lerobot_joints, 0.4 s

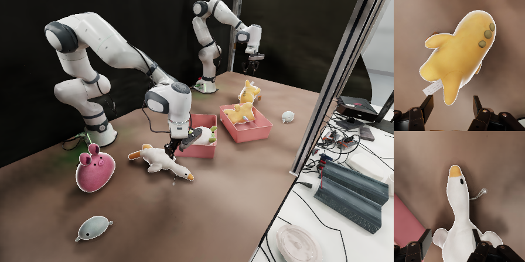R joints -11 19 25 -119 -9 127 15, 528 -388 121, -15 -1 -99, 6 -100 0, 63. L joints 3 -31 10 -157 6 127 42, 350 607 223, 1 -1 -100, -56 -83 0, 63. Camera 1042 -820 724, -54 61 -58, 75 66 0
{"right_j1.pos": -10.8, "right_j2.pos": 18.7, "right_j3.pos": 25.4, "right_j4.pos": -118.8, "right_j5.pos": -8.7, "right_j6.pos": 127.3, "right_j7.pos": 15.3, "right_grip.pos": 71, "left_j1.pos": 3.0, "left_j2.pos": -30.8, "left_j3.pos": 9.5, "left_j4.pos": -157.0, "left_j5.pos": 6.1, "left_j6.pos": 127.0, "left_j7.pos": 42.5, "left_grip.pos": 72}

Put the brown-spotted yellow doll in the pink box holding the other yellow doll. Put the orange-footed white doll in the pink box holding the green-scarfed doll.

{"right_j1.pos": -11.5, "right_j2.pos": 19.6, "right_j3.pos": 25.4, "right_j4.pos": -117.9, "right_j5.pos": -9.4, "right_j6.pos": 125.9, "right_j7.pos": 11.3, "right_grip.pos": 72, "left_j1.pos": 3.3, "left_j2.pos": -31.3, "left_j3.pos": 11.1, "left_j4.pos": -157.1, "left_j5.pos": 7.4, "left_j6.pos": 126.6, "left_j7.pos": 46.5, "left_grip.pos": 72}
